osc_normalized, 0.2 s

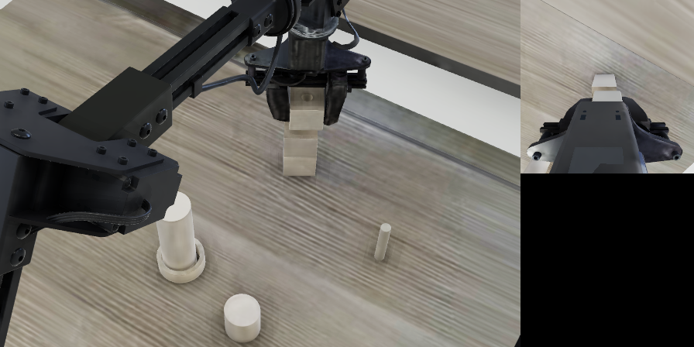R 441 15 86, 1 0 -100, 50 -86 0, 29. Camera 30 -197 592, 51 32 -80, 54 -84 0

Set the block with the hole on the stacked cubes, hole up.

[-0.014, 0.015, -0.044, -0.001, -0.008, 0.004, 0.26]
